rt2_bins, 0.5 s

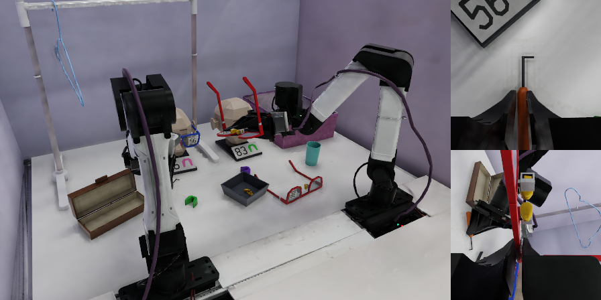R 255 35 209, -15 99 -2, 31 7 95, 4. L 352 193 25, 53 -58 -62, -72 -69 3, 12. Camera -466 417 610, 78 -39 -49, -45 -89 1

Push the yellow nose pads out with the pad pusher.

0 142 112 83 116 111 114 255 117 110 151 117 131 90 255
